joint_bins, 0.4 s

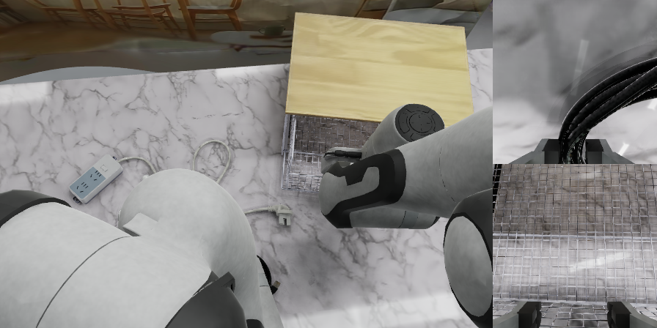R joints 3 15 -4 -148 7 174 49, 473 -234 102, 18 0 -98, -18 -98 -3, 50. L joints -23 19 -13 -155 -138 160 43, 254 25 30, 13 -45 -88, 96 27 1, 17. Camera 87 40 960, 45 -4 -89, -9 -100 0

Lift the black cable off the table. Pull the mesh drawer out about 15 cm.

135 116 124 110 125 126 133 164 133 107 123 117 167 127 95 0
